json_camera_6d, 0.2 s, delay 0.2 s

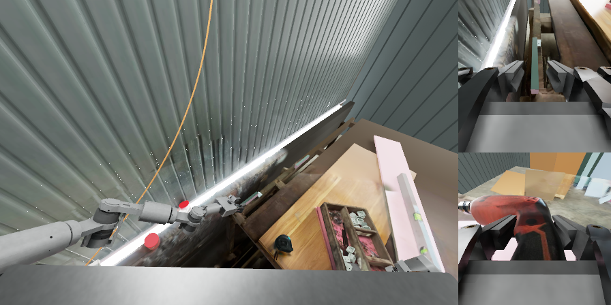R 725 602 459, 71 70 4, -52 57 -64, 57. L 69 295 923, 59 13 80, 64 53 -56, 39. Base. Camera 906, 1 -72 -69
{"right": {"position": [0.725, 0.602, 0.459], "rotation": [0.473, -0.429, -0.769, -0.521, 0.567, -0.637], "gripper": 0.057}, "left": {"position": [0.069, 0.295, 0.923], "rotation": [0.495, -0.839, -0.225, 0.641, 0.527, -0.558], "gripper": 0.039}, "base": [0.000, 0.000, 0.000]}

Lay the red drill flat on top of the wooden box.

{"right": {"position": [0.691, 0.555, 0.475], "rotation": [0.420, -0.518, -0.745, -0.364, 0.656, -0.662], "gripper": 0.016}, "left": {"position": [0.069, 0.295, 0.923], "rotation": [0.495, -0.839, -0.224, 0.641, 0.527, -0.558], "gripper": 0.040}, "base": [0.000, 0.000, 0.000]}
